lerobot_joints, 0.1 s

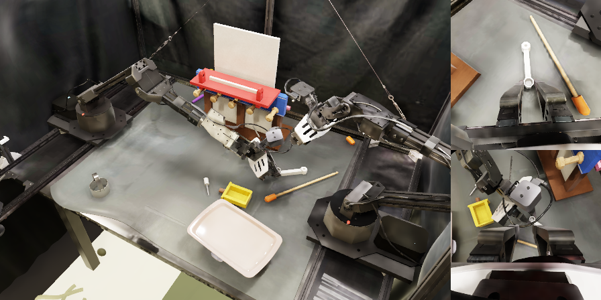R joints -17 -55 51 -1 58 0, 65 -266 214, 18 54 -82, 96 -29 2, 18. L joints 1 54 -34 44 39 -65, 104 -212 19, 44 -57 -69, -79 -62 0, 19. Camera -682 -461 855, 64 36 -68, 49 -87 0
{"right_j1.pos": -16.9, "right_j2.pos": -54.7, "right_j3.pos": 51.4, "right_j4.pos": -1.0, "right_j5.pos": 58.0, "right_j6.pos": 0.3, "right_grip.pos": 31, "left_j1.pos": 1.0, "left_j2.pos": 54.3, "left_j3.pos": -34.1, "left_j4.pos": 44.4, "left_j5.pos": 38.9, "left_j6.pos": -65.1, "left_grip.pos": 31}

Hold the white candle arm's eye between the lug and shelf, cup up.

{"right_j1.pos": -16.9, "right_j2.pos": -54.7, "right_j3.pos": 51.4, "right_j4.pos": -1.0, "right_j5.pos": 58.0, "right_j6.pos": 0.3, "right_grip.pos": 34, "left_j1.pos": 1.0, "left_j2.pos": 54.1, "left_j3.pos": -34.2, "left_j4.pos": 44.1, "left_j5.pos": 39.1, "left_j6.pos": -64.8, "left_grip.pos": 0}
